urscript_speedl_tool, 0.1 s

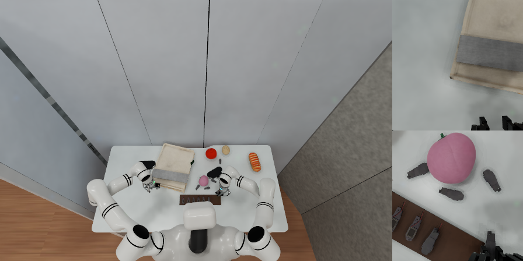R 151 1370 408, 0 100 0, 88 0 47, 15. L -268 1272 418, 0 99 11, 100 0 0, 28. Camera 1403, -1 84 55, 100 1 0

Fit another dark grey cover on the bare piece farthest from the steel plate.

speedl(in_tool([-0.020, -0.150, -0.006, 0.03, 0.01, 0.58]), a=5) # right
rq_move(255) # right
speedl(in_tool([0.000, 0.000, 0.000, 0.00, 0.00, 0.00]), a=5) # left
rq_move(140) # left
